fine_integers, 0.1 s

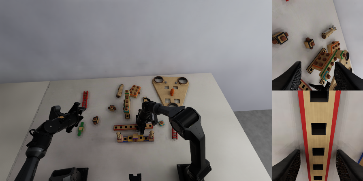R 286 -38 18, -2 27 -96, -100 -1 2, 50. L 277 257 236, 71 -25 -65, 53 -41 74, 46. Camera -96 -35 887, 62 0 -79, -3 -100 -3
28623,-3825,1791,-20954,20745,3114,4994,27701,25724,23624,20961,11673,7218,4645

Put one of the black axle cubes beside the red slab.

28539,-4058,2623,-20970,20750,3082,4986,28985,26591,19807,22865,10297,8269,4576
